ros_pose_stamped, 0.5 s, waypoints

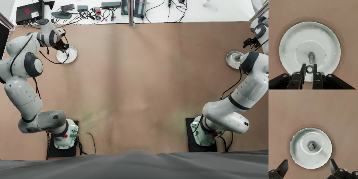R 581 -931 185, 0 0 -100, 1 -100 0, 87. L 639 592 97, -1 2 -100, 2 -100 -2, 18. Camera -143 -3 1309, 33 0 -95, -2 -100 -1
right_pose: {position: {x: 0.5811, y: -0.9315, z: 0.1847}, orientation: {x: 1.000, y: 0.004, z: -0.001, w: 0.001}}
right_gripper: {position: 0.0874}
left_pose: {position: {x: 0.6388, y: 0.5916, z: 0.0973}, orientation: {x: -1.000, y: -0.009, z: 0.004, w: 0.012}}
left_gripper: {position: 0.0183}

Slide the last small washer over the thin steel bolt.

right_pose: {position: {x: 0.5813, y: -0.9316, z: 0.1844}, orientation: {x: 1.000, y: 0.004, z: -0.001, w: 0.001}}
left_pose: {position: {x: 0.6473, y: 0.5940, z: 0.0851}, orientation: {x: -1.000, y: -0.004, z: 0.001, w: -0.001}}
left_gripper: {position: 0.0003}
